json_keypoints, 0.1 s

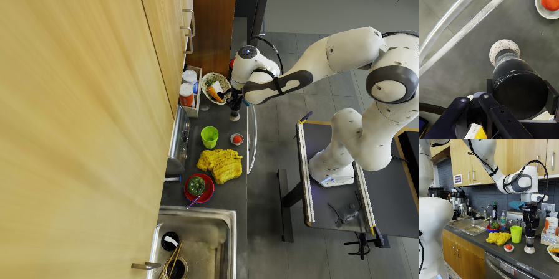R 448 -256 296, 2 -5 -100, 67 74 -2, 56. Camera 532 422 1226, 3 -45 -89, -100 -6 -1
{"arm": {"points": [444.7, -249.3, 415.9, 422.0, -284.0, 297.1, 473.1, -227.7, 295.2]}}

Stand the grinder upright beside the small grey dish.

{"arm": {"points": [416.2, -225.8, 410.2, 410.4, -244.0, 290.4, 435.5, -218.7, 290.6]}}
